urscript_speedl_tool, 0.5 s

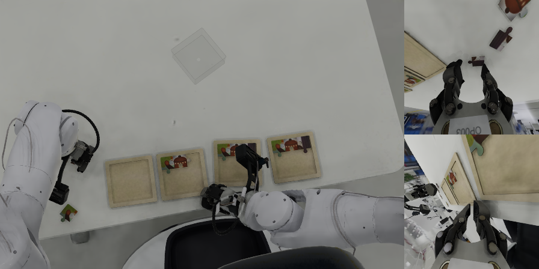R 7 1376 208, -63 71 32, 63 71 -32, 6. L -288 1365 294, 2 100 -1, -92 2 38, 40. Camera 1392, 0 97 24, 100 0 0

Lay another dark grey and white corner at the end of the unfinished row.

speedl(in_tool([0.000, 0.000, 0.000, 0.00, 0.00, 0.00]), a=5) # right
rq_move(239) # right
speedl(in_tool([0.005, 0.016, 0.013, -0.01, 0.00, -0.10]), a=5) # left
rq_move(161) # left
